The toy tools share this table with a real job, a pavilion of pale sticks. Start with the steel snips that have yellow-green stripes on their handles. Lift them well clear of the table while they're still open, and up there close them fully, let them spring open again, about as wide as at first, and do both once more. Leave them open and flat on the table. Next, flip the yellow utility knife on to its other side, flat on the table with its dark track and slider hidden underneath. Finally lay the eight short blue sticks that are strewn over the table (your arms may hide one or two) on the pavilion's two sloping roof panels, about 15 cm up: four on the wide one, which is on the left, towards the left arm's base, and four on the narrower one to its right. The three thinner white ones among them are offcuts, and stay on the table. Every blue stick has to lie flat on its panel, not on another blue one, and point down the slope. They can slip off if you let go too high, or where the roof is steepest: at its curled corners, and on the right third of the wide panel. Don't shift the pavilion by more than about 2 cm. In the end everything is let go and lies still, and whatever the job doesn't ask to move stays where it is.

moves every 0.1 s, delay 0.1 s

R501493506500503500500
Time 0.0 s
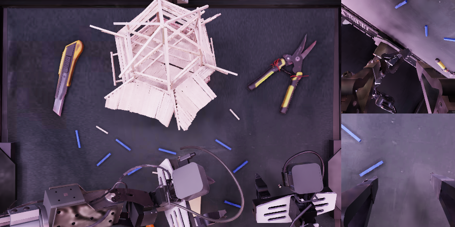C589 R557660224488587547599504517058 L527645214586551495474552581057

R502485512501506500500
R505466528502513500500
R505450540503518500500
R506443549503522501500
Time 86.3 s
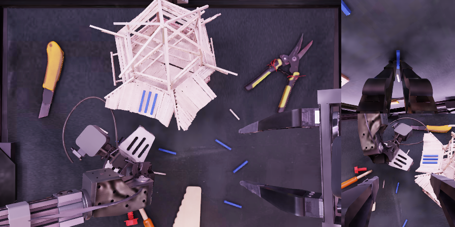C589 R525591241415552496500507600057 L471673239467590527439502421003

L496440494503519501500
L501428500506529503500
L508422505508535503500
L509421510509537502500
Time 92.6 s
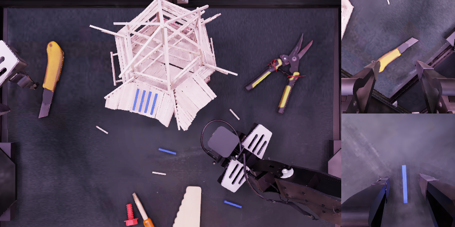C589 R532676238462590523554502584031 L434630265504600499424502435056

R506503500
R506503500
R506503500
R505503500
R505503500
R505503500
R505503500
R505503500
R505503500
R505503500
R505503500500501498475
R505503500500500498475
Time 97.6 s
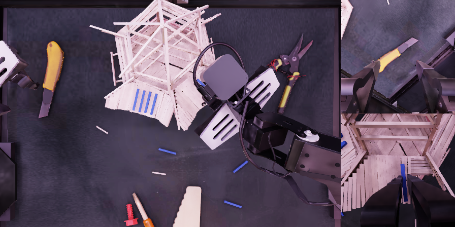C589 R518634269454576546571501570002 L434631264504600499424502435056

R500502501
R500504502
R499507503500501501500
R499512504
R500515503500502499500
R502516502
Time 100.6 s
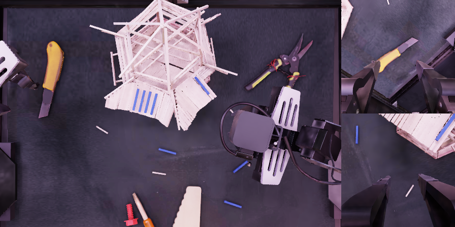C589 R532636248446583511514496599029 L434631264504600499424502435056

R523548454496461493500
R524552453497459491500
R523553456498462492500
R522553459499465492500
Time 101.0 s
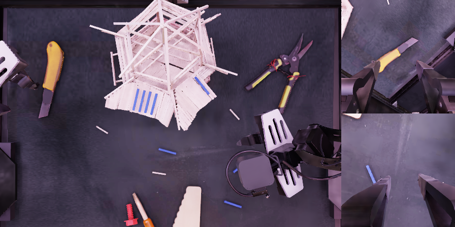C589 R540653234455588485463497593029 L434631264504600499424502435056

R515549469499477494500
R509545480498487496500
R504535489498496498500
R502526494
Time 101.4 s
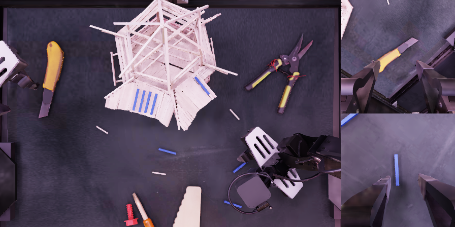C589 R545669226466591475438499579029 L434631264504600499424502435056

R502518495
R502514495
R501510495
R501508495
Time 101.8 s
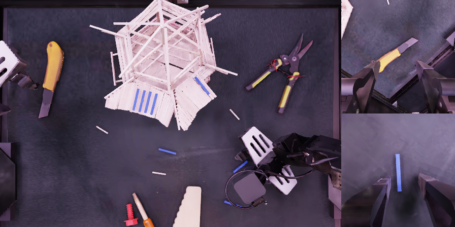C589 R545675226466591475439499579029 L434631264504600499424502435056

R502505495
R503504495
R503504495
R503504495
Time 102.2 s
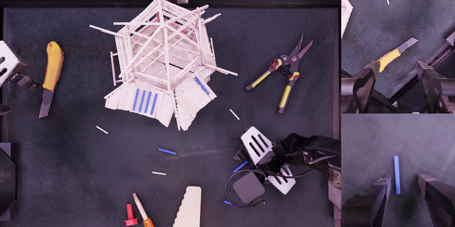C589 R544676226465590475439499579029 L434631264504600499424502435056

R503504495
R503504495
R503504495
R503504495
R503504495
R503504495
R503504495
R503504495
R503504495
R503503495
R503502495
R503502495499499499476
R504503495499499498476
R503503496499499499487
R503503496
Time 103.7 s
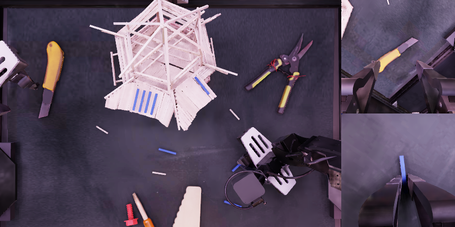C589 R545676225466590474438499579003 L434631264504600499424502435056

R502503497
R502502497
R502501498
R500499499
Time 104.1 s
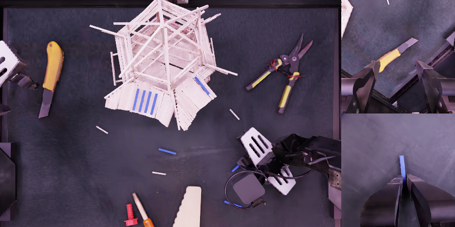C589 R545676225465590474439499579003 L434631264504600499424502435056

R499497500
R496490502500500501500
R494485504501500502500
R490472508501504504500
R486462511501507505500
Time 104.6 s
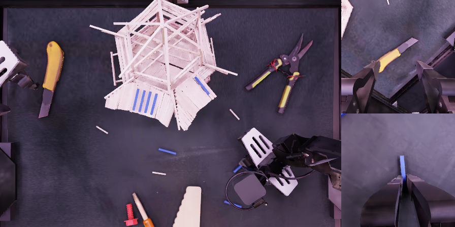C589 R545674225467591474439500579003 L434631264504600499424502435056

R481450521500519506500
R479442528499530507500
R475437536499539508500
R473436540499543509500
